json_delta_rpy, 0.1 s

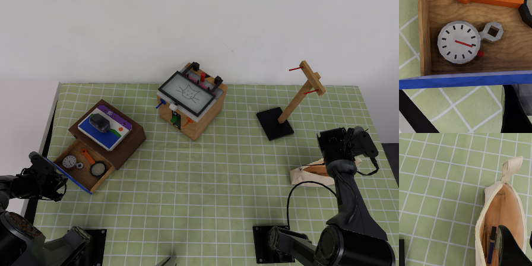R 226 -492 178, 9 -58 -81, -99 -15 0, 22. L 200 391 64, 41 -32 -86, -59 -81 2, 14. Camera -9 4 851, 44 -8 -90, -2 -100 7

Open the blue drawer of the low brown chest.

{"right": {"grip": 0.24}, "left": {"position": {"x": -2.3, "y": 1.7, "z": 0.0}, "grip": 0.07}}
